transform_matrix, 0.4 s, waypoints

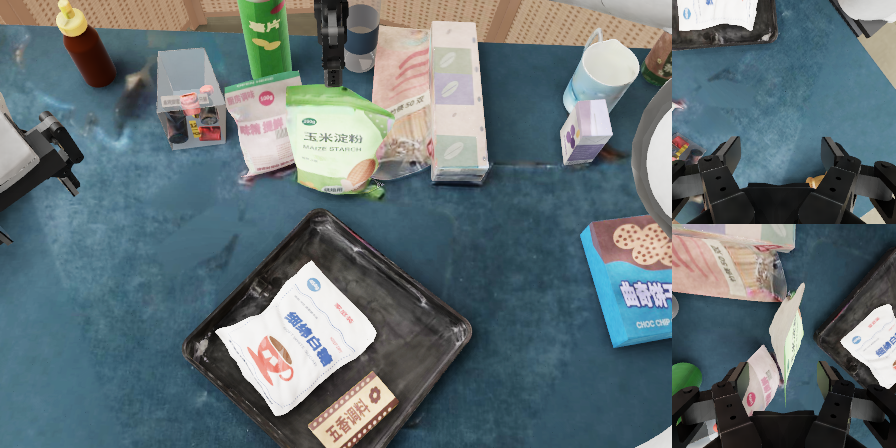R 551 20 225, -21 -3 -98, -97 -10 21, 60. L 300 308 282, -1 1 -100, -74 68 1, 70. Camera 41 -11 853, 41 2 -91, 5 -100 0
right matrix: 0.101 -0.972 -0.210 0.551 -0.995 -0.098 -0.026 0.020 0.005 0.212 -0.977 0.225; gripper: 0.060
left matrix: -0.676 -0.737 -0.007 0.300 -0.737 0.675 0.007 0.308 0.000 0.010 -1.000 0.282; gripper: 0.070

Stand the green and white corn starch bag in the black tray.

right matrix: 0.011 -0.978 -0.209 0.548 -1.000 -0.011 -0.003 0.017 0.000 0.209 -0.978 0.218
left matrix: -0.676 -0.737 -0.007 0.300 -0.737 0.676 0.007 0.308 0.000 0.010 -1.000 0.282
